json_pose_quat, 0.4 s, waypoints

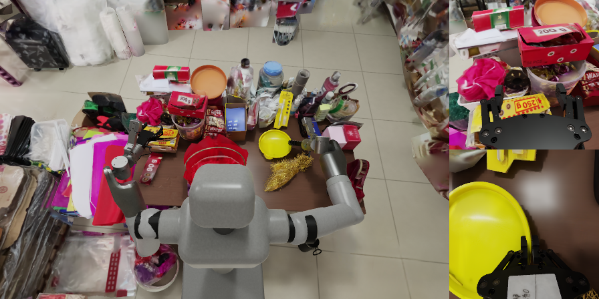R 537 -353 36, 52 30 -80, 11 -95 -29, 6. L 464 330 267, 93 -26 -27, -27 -96 -1, 70. Camera -163 2 1239, 47 0 -88, 2 -100 1
{"right": {"position": [0.537, -0.353, 0.036], "rotation": [0.156, -0.947, -0.014, -0.279], "gripper": 0.006}, "left": {"position": [0.464, 0.330, 0.267], "rotation": [0.081, 0.788, -0.111, 0.600], "gripper": 0.070}}

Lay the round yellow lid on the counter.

{"right": {"position": [0.538, -0.354, 0.025], "gripper": 0.000}}
